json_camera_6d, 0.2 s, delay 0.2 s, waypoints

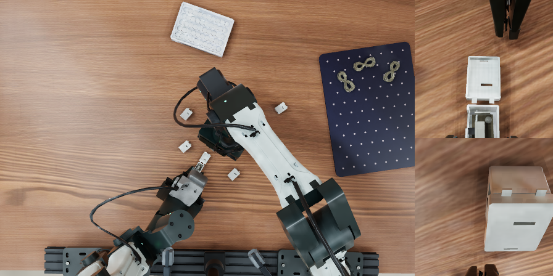R 24 25 872, -18 38 91, 84 53 -5, 5. L -29 85 879, 43 -68 60, 85 53 -2, 15. Camera 894, -1 0 -100
{"right": {"position": [0.024, 0.025, 0.872], "rotation": [0.505, -0.758, 0.413, 0.845, 0.532, -0.055], "gripper": 0.005}, "left": {"position": [-0.029, 0.085, 0.879], "rotation": [0.305, -0.517, -0.799, 0.851, 0.525, -0.015], "gripper": 0.015}}

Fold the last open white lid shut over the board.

{"right": {"position": [0.010, 0.027, 0.877], "rotation": [0.484, -0.766, 0.424, 0.850, 0.527, -0.019], "gripper": 0.004}, "left": {"position": [-0.029, 0.085, 0.879], "rotation": [0.312, -0.524, -0.792, 0.855, 0.519, -0.008], "gripper": 0.005}}
